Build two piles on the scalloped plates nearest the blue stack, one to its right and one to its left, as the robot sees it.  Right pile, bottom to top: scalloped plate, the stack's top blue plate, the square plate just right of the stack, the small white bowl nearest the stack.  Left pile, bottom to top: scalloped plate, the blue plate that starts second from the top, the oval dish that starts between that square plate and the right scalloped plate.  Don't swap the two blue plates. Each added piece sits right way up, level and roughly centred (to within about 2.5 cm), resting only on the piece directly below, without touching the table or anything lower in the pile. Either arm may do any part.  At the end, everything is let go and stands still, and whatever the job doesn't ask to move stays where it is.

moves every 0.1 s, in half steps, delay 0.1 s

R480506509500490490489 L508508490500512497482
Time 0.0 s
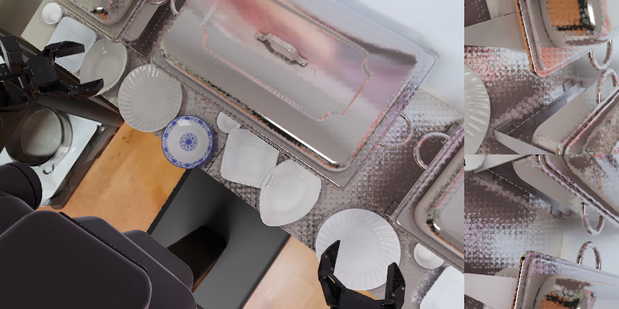C579 R540668213529558576593501464108e456623109 L383672320570559541554495416109e325623211

R457512518503478481489 L516516481502522496482
R421528526504464475473e507420461 L519524475499528496464
R404538530503456466477e534422457 L521526471498534494472
R391544532502452464470 L524532468501540494461
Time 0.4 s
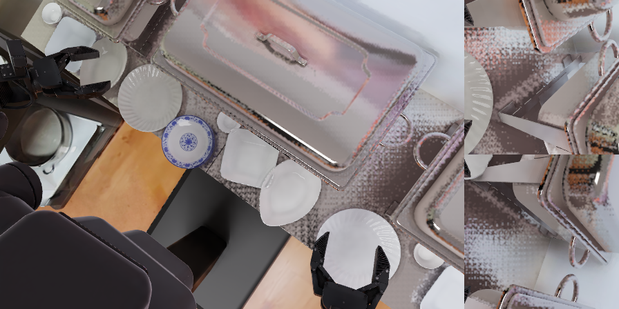C579 R531669218525550583597482482090e456615105 L387674316577557528538494408081e324623215

R391542532505452465479 L528534466501542492473
R398538535506454464476e563500485 L533536460500548490463
R403536536505454462484e569512491 L535540459501552492474
R397532538504450461479 L536542458503556491464
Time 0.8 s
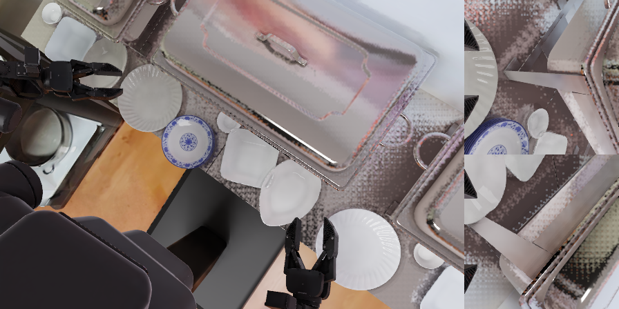C579 R511676225509542590588454513060e465612102 L393681308586552501505494400039e322626225

R403528539507452461486 L538540457502556489475
R405526539507454461481 L537540459500554490476
R407526541507454461487 L537538462501552492487
R407524541509452460480 L533534467501546492495
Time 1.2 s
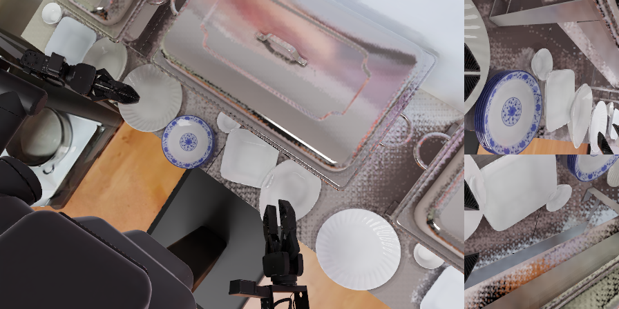C579 R490683233489539591561430538038e475618103 L400689298583546467465496406002e325631242

R407524541509452460486 L530530469501542492500
R408524542509454460486 L522522480503530493500e521508561
R405522542509452460492 L518514487502520496500e509494552
R405522542507452458495 L505508494500512500500
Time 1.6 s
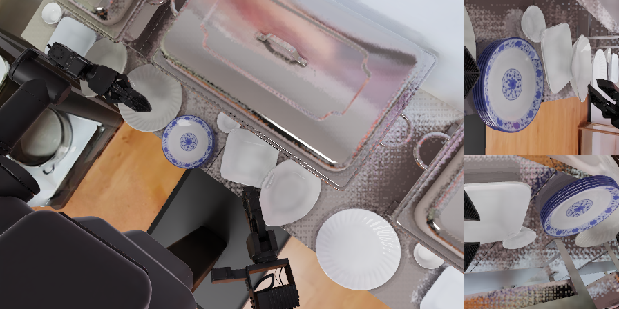C579 R469689241468542585516414549019e483630110 L405695292573543446441500420000e330636254

R408522542507452458500 L503502498
R415516539508458465500
R425514535507462468500 Le490480517
R445510526506472477500 Le488476521
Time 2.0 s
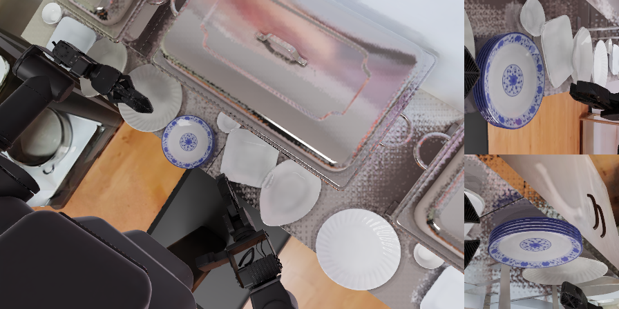C579 R453694247457549575481413546017e488640118 L406695292572542445439500421000e331635257

R463502521505482487500 L495504496
R484502511503492493500 L497504495
R493500505
hold
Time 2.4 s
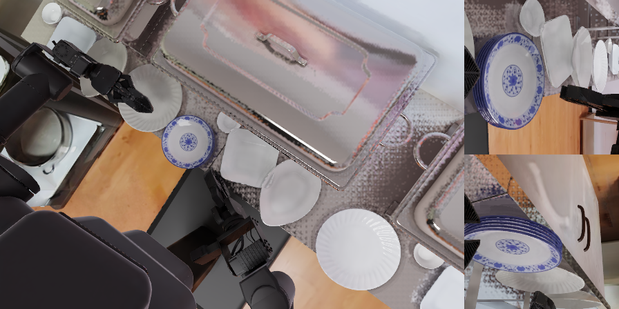C579 R447695250453551572468414541017e490645124 L405695292572542445439500421000e330632260

hold
hold
L511510485
L523518470
L529520461
